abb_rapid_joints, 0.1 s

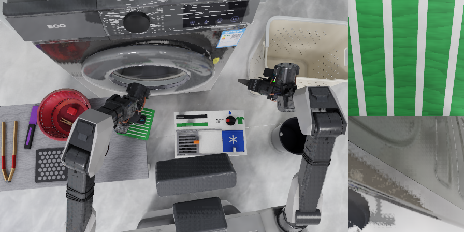R joints -6 118 -57 -32 38 21, 461 -280 420, 52 54 -66, -1 -77 -64, 31. L joints -30 126 -93 40 32 83, 389 205 414, 14 35 -93, -94 35 0, 80. Camera 196 25 1400, 17 -2 -99, -14 -99 0
T_ROB_R: MoveAbsJ [-5.9,118.5,-57.1,-32.0,38.4,20.6], vmax, fine, tool0;
T_ROB_R: g_MoveTo 31.3;
T_ROB_L: MoveAbsJ [-29.9,125.6,-93.5,39.7,32.1,83.2], vmax, fine, tool0;
T_ROB_L: g_MoveTo 80.4;

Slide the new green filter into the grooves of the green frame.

T_ROB_R: MoveAbsJ [0.4,119.8,-52.2,-39.8,44.0,26.1], vmax, fine, tool0;
T_ROB_R: g_MoveTo 32.2;
T_ROB_L: MoveAbsJ [-31.6,125.9,-93.4,38.9,32.7,85.0], vmax, fine, tool0;
